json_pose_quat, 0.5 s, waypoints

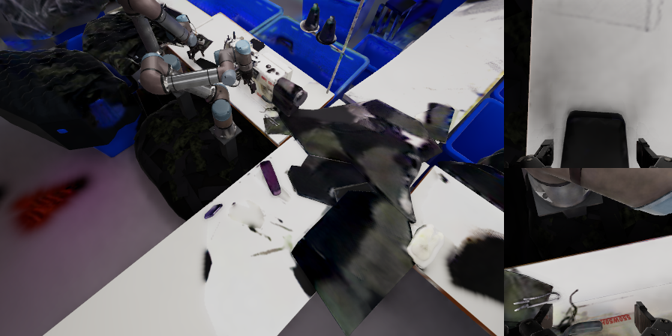R 237 -259 224, 10 -3 -99, 20 98 -1, 87. L 278 388 25, 5 -32 -95, 99 17 0, 87. Camera -502 -1123 1360, 30 34 -89, 74 -67 -1
{"right": {"position": [0.237, -0.259, 0.224], "rotation": [0.054, 0.102, 0.993, -0.009], "gripper": 0.087}, "left": {"position": [0.278, 0.388, 0.025], "rotation": [0.125, 0.636, 0.754, -0.107], "gripper": 0.087}}

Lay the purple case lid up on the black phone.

{"right": {"position": [0.237, -0.259, 0.223], "gripper": 0.088}, "left": {"position": [0.326, 0.496, 0.134], "rotation": [0.158, 0.631, 0.742, -0.161], "gripper": 0.088}}
